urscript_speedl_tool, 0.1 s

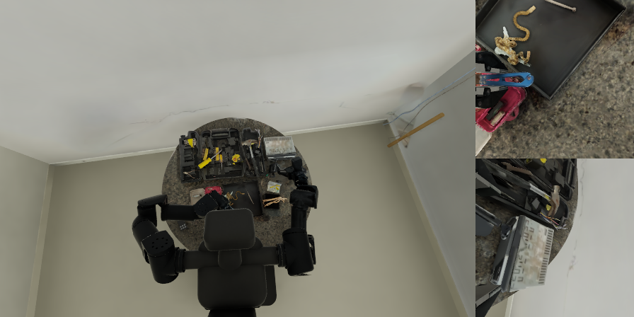R 265 1243 402, -27 59 76, 94 0 34, 107. L -104 1305 158, 3 100 -4, -69 0 -73, 17. Camera 1400, -1 95 33, 100 1 0

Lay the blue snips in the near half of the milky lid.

speedl(in_tool([0.000, 0.000, 0.000, 0.00, 0.00, 0.00]), a=5) # right
rq_move(0) # right
speedl(in_tool([-0.089, 0.101, -0.006, -0.01, 0.05, 0.08]), a=5) # left
rq_move(255) # left
